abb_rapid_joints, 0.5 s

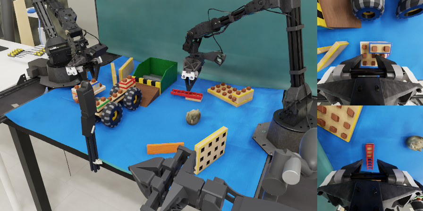R joints -20 18 11 0 60 150, 141 -83 59, 0 1 -100, -99 -17 0, 47. L joints -14 -30 66 5 40 -15, -36 280 62, -1 -25 -97, -100 4 0, 45. Camera -777 -448 546, 75 42 -51, 49 -87 0
T_ROB_R: MoveAbsJ [-19.8,18.4,11.0,0.3,60.4,150.0], vmax, fine, tool0;
T_ROB_R: g_MoveTo 47.5;
T_ROB_L: MoveAbsJ [-14.0,-29.5,65.8,4.8,39.5,-15.0], vmax, fine, tool0;
T_ROB_L: g_MoveTo 45.3;

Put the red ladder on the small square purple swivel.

T_ROB_R: MoveAbsJ [-19.8,20.7,12.8,0.3,56.3,150.0], vmax, fine, tool0;
T_ROB_R: g_MoveTo 48.0;
T_ROB_L: g_MoveTo 0.0;
